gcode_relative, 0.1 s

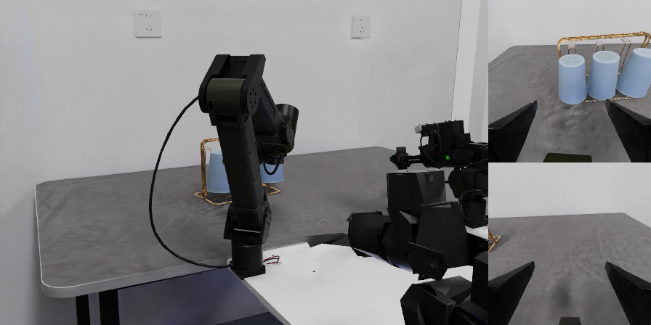R 239 -313 121, 97 -4 -24, -5 -100 -4, 94. L 305 178 151, 91 12 -40, 11 -99 -5, 95. Camera -806 684 449, 88 -41 -24, -42 -91 0

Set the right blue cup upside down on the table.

T2 G91 G1 X7.0 Y-12.2 Z2.3 A-0.3 B0.9 C1.0 S93.8
